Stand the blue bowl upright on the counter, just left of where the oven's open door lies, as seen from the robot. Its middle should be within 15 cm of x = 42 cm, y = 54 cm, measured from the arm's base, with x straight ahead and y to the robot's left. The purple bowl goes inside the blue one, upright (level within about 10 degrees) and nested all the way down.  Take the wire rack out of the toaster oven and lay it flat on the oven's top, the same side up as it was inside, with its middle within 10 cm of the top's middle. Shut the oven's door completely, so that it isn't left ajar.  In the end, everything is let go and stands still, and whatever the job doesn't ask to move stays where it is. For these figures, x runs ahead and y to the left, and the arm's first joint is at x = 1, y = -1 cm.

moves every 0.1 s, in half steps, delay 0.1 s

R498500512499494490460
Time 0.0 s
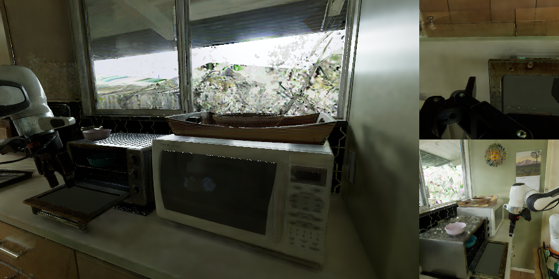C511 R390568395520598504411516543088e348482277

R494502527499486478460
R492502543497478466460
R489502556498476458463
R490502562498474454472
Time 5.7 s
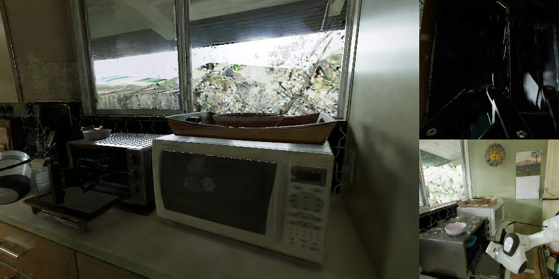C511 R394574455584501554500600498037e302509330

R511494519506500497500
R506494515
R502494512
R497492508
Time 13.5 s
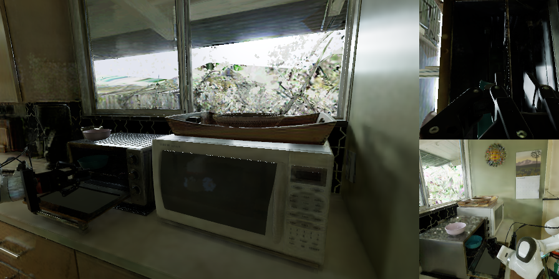C511 R379573444583499556498600503031e302506313

R479474479492498543500
R482480486489496552500
R482490488487494556500
R483498490485492556500
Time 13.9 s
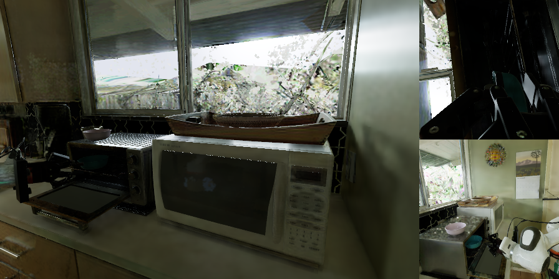C511 R374566444580512558481598505031e310497306

R479502493485492556500
R475502493487490556500
R473500496487488556500
R471500496489488554500
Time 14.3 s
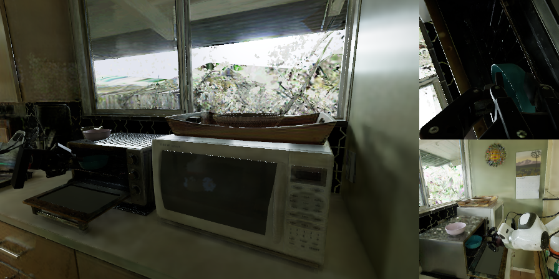C511 R372562445572534561456590502031e322486303

R469498496489488554500
R467498498489486554500
R466498499489486554500
R464498501489484554500
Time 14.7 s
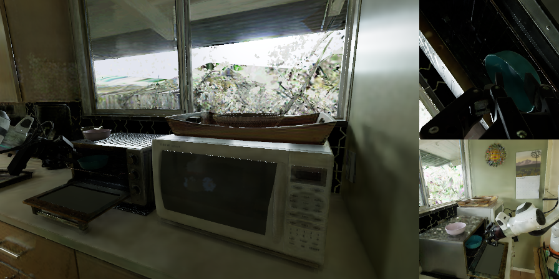C511 R369558447558552563433575499031e335479300

R462498501491484552500
R460498501491484552500
R460498501493484551500
R460496501493484551500
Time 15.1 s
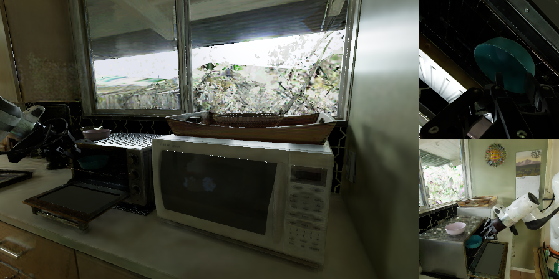C511 R366554449539566564416555495031e348474299

R460496503493484549500
R460496503494482547500
R466502501496484533500
R472508500496488519500
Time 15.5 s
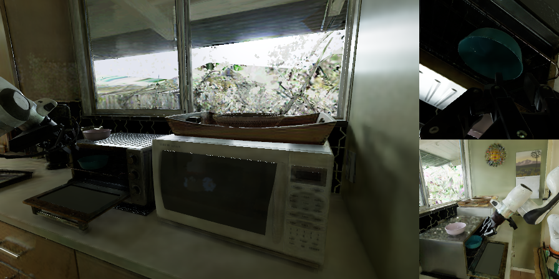C511 R363551450519574564406532491031e360471298

R477512497497490508500
R477514497497492505500
R481512496498492502500
R483510496498492500500
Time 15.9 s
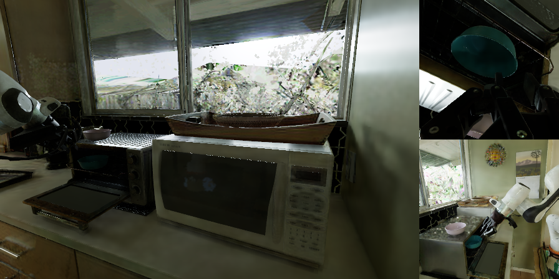C511 R362551450514576564404527489031e364471299

R487510496498492500500
R492508497
R497506496
R499504496
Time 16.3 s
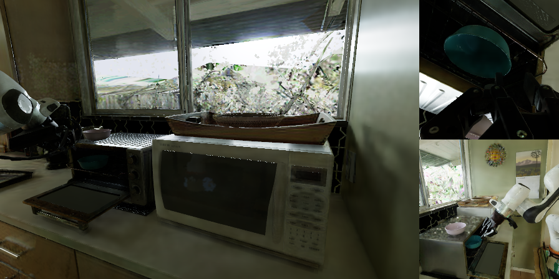C511 R360552450512576564405527486031e365471299

R501502496
hold
hold
hold
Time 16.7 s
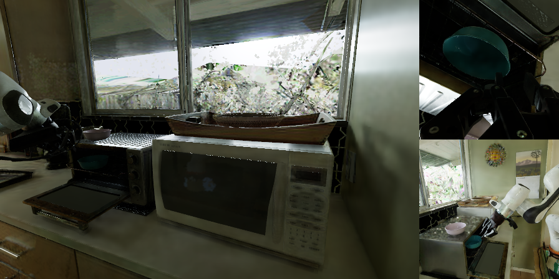C511 R360552450512576564405527485031e365471299

hold
hold
hold
hold
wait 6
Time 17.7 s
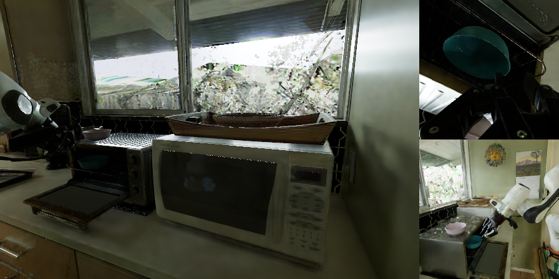C511 R360552450512576564405527485031e365471299

hold
R499518520
R495534539
R495534539
R499544551
R502544556
R502538556
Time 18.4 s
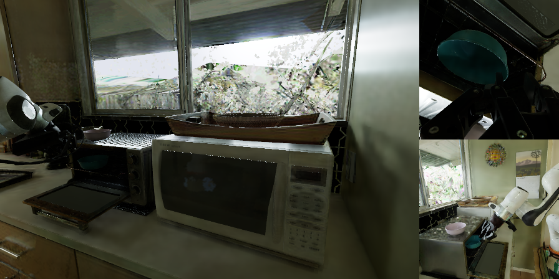C511 R360557452511576563405527484031e364470304

R501534554
R499530551
R498524547
R500520542
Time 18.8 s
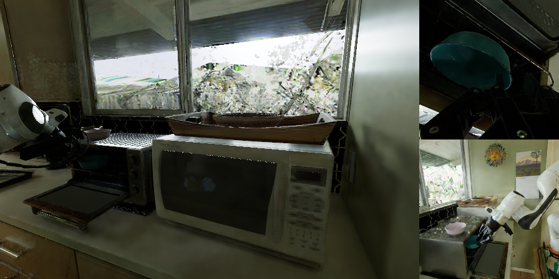C511 R361562456512577563405528484031e363469311

R499518538
R498514533
R498514533
R498514533
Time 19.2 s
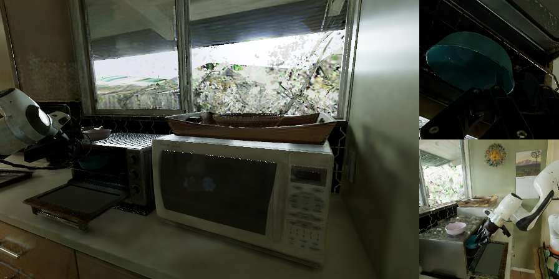C511 R361564459512577563405528484031e363469316

R498512531
R496510529
R495506525
R495504523503502504469
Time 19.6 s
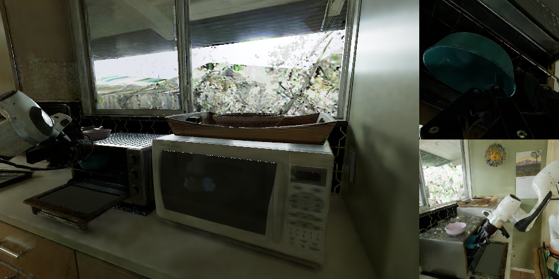C511 R361566460512577563405528484031e363469318

R497502521503502504469
R496500519502502502473
R496502517502502502483
R498502512500502502493
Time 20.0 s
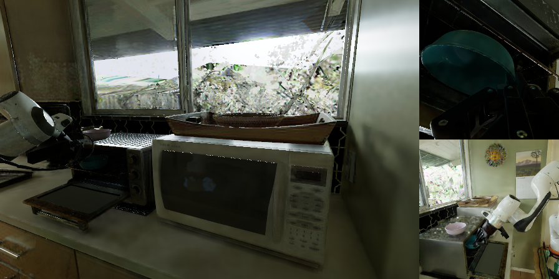C511 R361566462512576564405527485005e363469320

R499502508
hold
hold
R501502496
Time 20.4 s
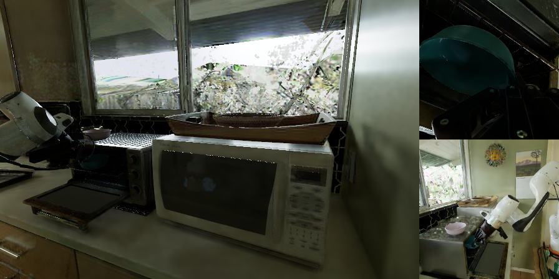C511 R361566464512576564405527486004e364469321

R501502494
R501502494
R501502494
R501502494
R501502494
R501502494
R501502494
R501502494
R501502494
R501502494
R499502494
R499502494
R499502494
R499502496
R499502496
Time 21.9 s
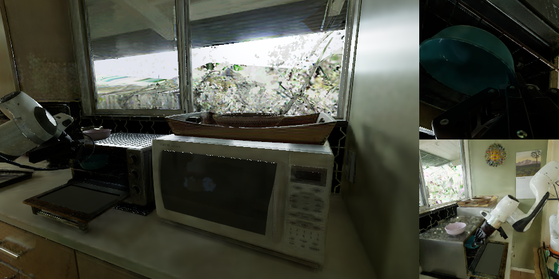C511 R361566463512576564405526486003e364469321

hold
hold
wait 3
R493490481
R485480462
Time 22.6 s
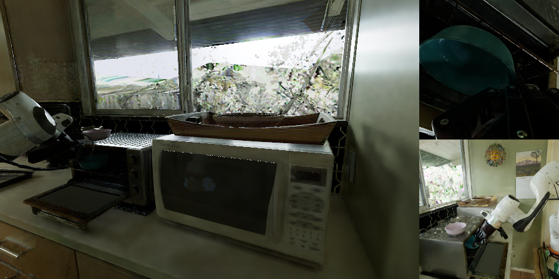C511 R361566463512576563405526486003e364469320

R475478435
R468478415
R471478419
R467476418506500497496
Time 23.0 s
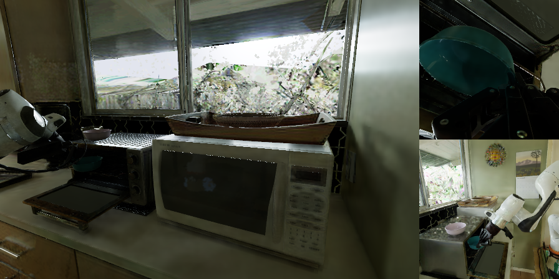C511 R357566455511578562404525485004e362469313

R459476421506500497496
R461474433506502497496
R442476457506506499496
R425478484508508499496
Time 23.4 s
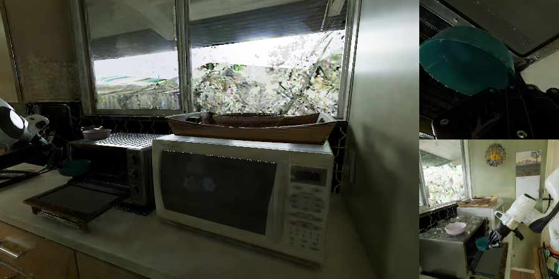C511 R351566443511578561405526484004e360471301

R414482504508510501496
R409484526506510501496
R413482546506512501496
R412480562506512501496
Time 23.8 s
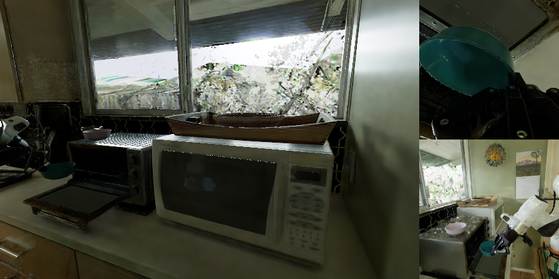C511 R338567439514578561405527487004e356472298

R431482560506510501496
R428486564506508501496
R422488567506508501496
R409488571505510503496
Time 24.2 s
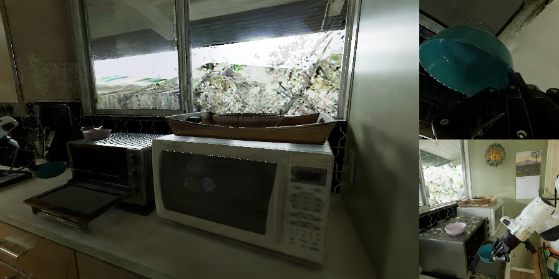C511 R328567443517577561404528492004e351472303

R424484563505508503496
R420482563505506505496
R416482568507506505496
R405484571507508505496
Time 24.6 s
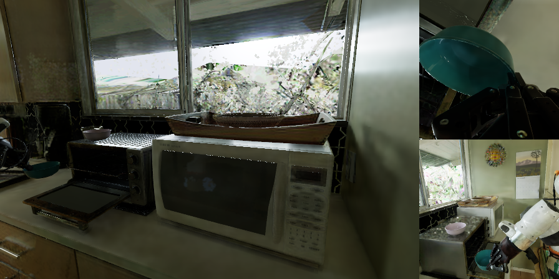C511 R318568447520577560404529495004e349472311

R422482563507506507496
R416482566505506509496
R418478568506506511496
R428478562506506511496
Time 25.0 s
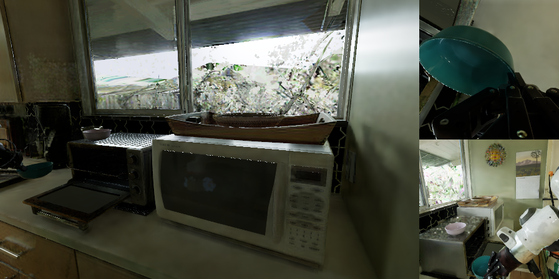C511 R309571451525576560406533498003e350472322

R413476570507508519496
R430478566503506524496e608534655
R423500571501506522496
R421516573500508516496
